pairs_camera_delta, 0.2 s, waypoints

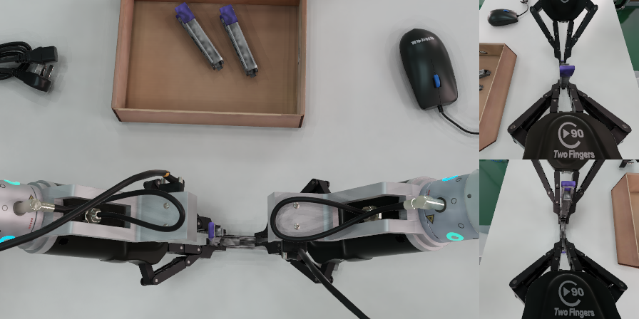R 29 98 812, -61 20 77, 0 -97 24, 8. L -29 98 810, 68 18 71, 0 97 -25, 16. Camera 847, -1 -25 -97

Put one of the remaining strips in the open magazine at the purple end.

R: position x=+0 y=+0 z=+0 rotation rx=+0.0 ry=+0.0 rz=-0.1 grip=+15 | L: position x=+0 y=+0 z=+0 rotation rx=+0.0 ry=+0.1 rz=+0.1 grip=-16
